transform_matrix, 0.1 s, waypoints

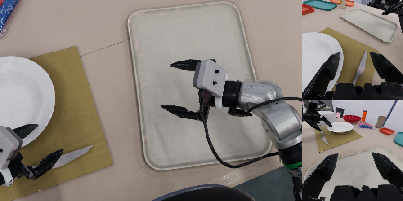R 297 -87 95, 51 80 -30, 85 -51 8, 81. L 273 172 70, 42 -77 -48, -85 -52 8, 71. Camera 89 19 689, 31 -10 -95, -30 -95 0
right matrix: 0.092 0.854 0.513 0.297 0.301 -0.515 0.803 -0.087 0.949 0.080 -0.304 0.095; gripper: 0.081
left matrix: 0.312 -0.850 0.425 0.273 -0.372 -0.521 -0.768 0.172 0.874 0.082 -0.479 0.070; gripper: 0.071

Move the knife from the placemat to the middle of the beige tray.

left matrix: 0.306 -0.888 0.343 0.264 -0.462 -0.454 -0.762 0.190 0.832 0.075 -0.549 0.069; gripper: 0.064
